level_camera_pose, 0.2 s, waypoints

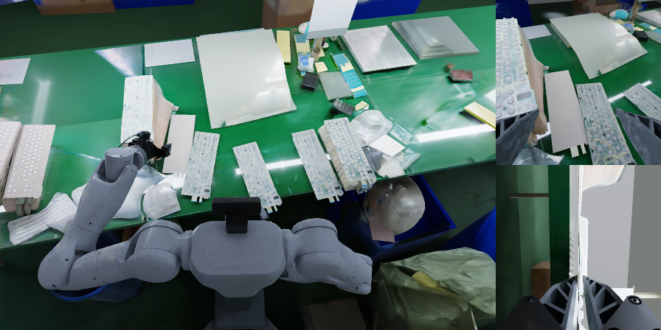R 79 1207 497, -29 0 96, 0 -100 0, 5. L -313 934 641, 22 60 77, 97 -3 -25, 83. Camera 1216, 2 86 51, 100 -2 0
R520802374471500596500400500005 L422733410522560577597497475083

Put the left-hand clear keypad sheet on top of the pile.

R520798374471500596500400500000
